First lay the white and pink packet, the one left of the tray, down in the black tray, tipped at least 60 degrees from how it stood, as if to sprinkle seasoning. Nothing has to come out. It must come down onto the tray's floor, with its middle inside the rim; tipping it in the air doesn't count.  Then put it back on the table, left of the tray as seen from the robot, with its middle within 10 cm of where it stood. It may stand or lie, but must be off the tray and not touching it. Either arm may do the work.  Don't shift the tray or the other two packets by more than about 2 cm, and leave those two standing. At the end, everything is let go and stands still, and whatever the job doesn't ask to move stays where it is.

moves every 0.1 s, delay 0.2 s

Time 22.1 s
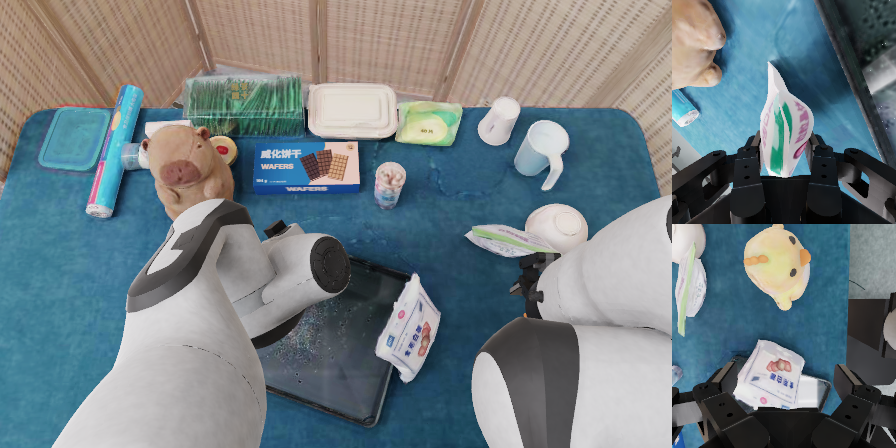C569 R558645269502600500495500400085e551559151 L449699298442580516553552433035e464561213

L502502502
L501502502
L501501501
L501501501
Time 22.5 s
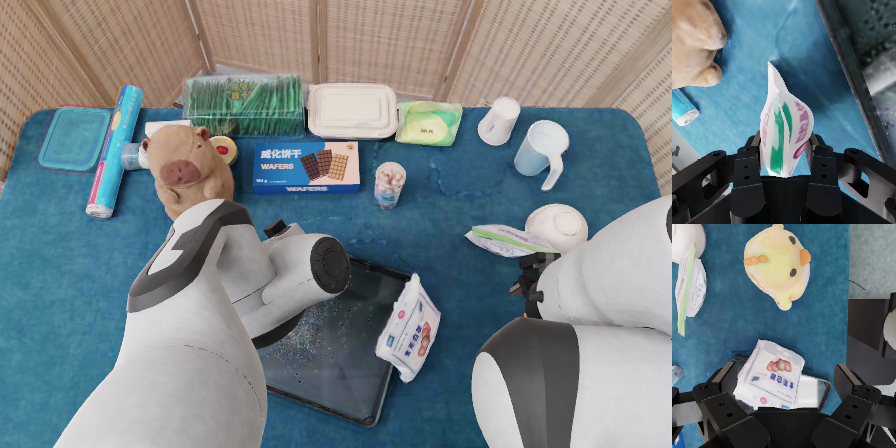C569 R558645269502600500495500400085e551559151 L450699298442580516554553434035e464561213

hold
L501501501500500499536
L501501501500501499536
L501501501500501499536
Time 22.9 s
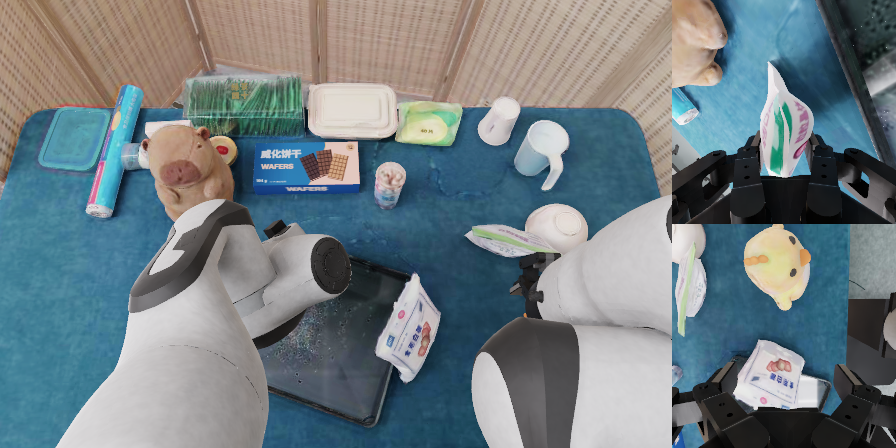C569 R558645269502600500495500400085e551559151 L450699298442580516555553435035e464562213

L500500500500500500527
L499499499500500501518
L499499499500500500509
hold
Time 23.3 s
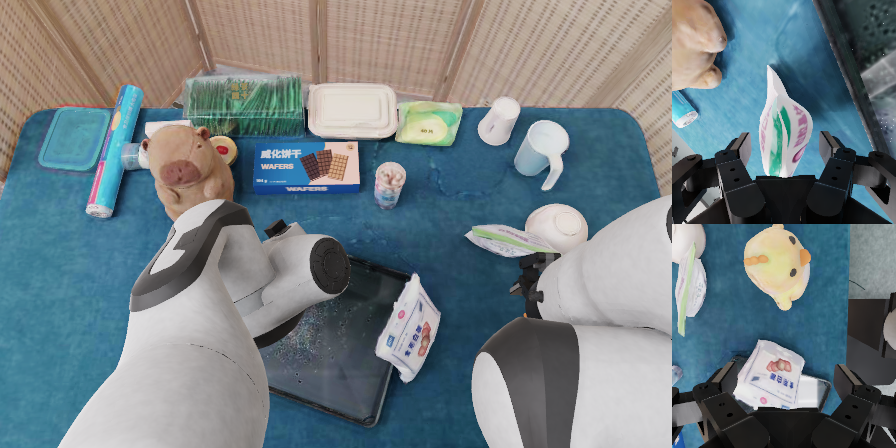C569 R558645269502600500495500400085e551559151 L450699298442580516555553435070e464562213

hold
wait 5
L512480496500500500515
L524461493500500500515
L534442490500500501512
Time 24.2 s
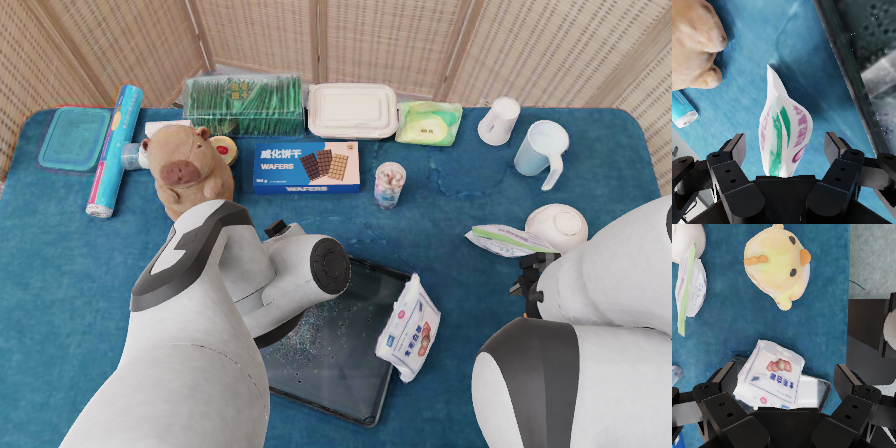C569 R558645269502600500495500400085e551559151 L450699298443580517555553435074e462561212

L540430488
L535424489
L528422489
L515444491498500497500
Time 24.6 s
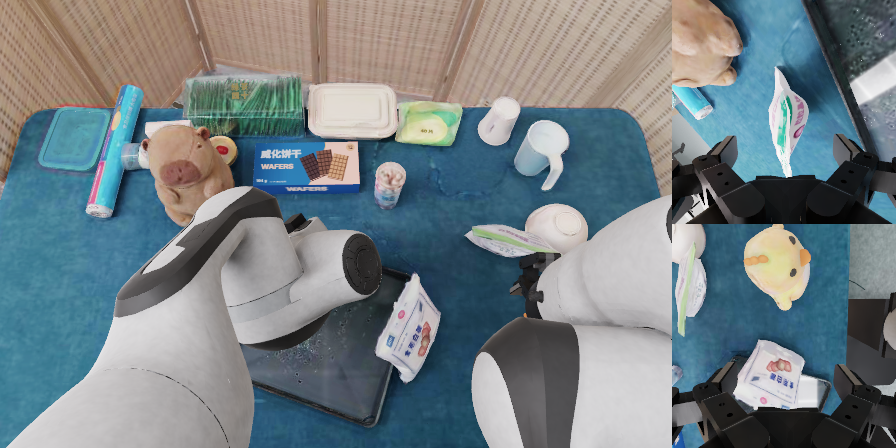C569 R558645269502600500495500400085e551559151 L461683296440578518553555436085e451556209

L506466493498500497500e448494507
L500485493
L498494493
L498497493
